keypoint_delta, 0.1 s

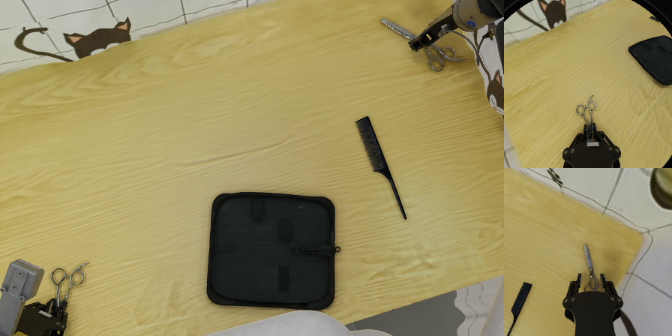R 315 1031 538, -19 96 22, 75 0 66, 46. L -326 1066 56, 19 85 49, 92 1 -38, 12. Camera 1078, 0 96 27, 100 0 0

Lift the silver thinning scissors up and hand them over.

R500500500503499503496499497 L500494498490502503513502494
